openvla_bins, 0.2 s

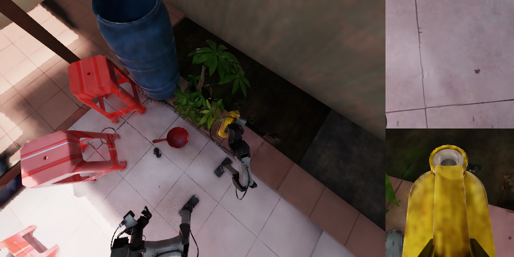R 281 -33 771, 29 -59 75, 93 36 -8, 24. L -337 545 718, -34 -12 93, 70 -69 16, 98. Camera 1137, 0 -23 -97

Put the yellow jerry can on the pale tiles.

99 152 106 141 125 101 0 128 128 128 128 128 128 255
